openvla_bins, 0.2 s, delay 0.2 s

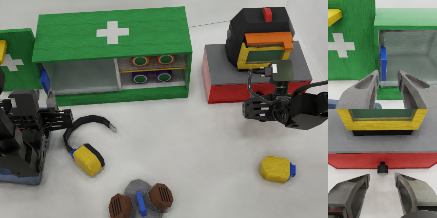R 257 -22 925, -4 -20 98, 100 -4 4, 47. L -285 -36 851, -8 -74 67, 100 -5 6, 25. Camera 826, 0 -55 -83

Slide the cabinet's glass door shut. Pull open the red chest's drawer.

127 127 129 128 128 128 176 128 128 128 128 128 128 87
